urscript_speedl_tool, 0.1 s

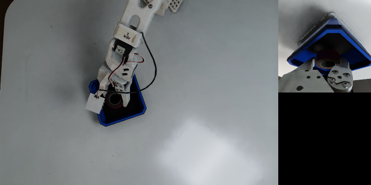R -74 643 97, -26 84 -47, 89 2 -46, 43. Camera 679, -2 99 17, 100 2 0

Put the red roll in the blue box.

speedl(in_tool([0.020, -0.001, 0.016, 0.00, 0.06, 0.00]), a=5)
rq_move(128)
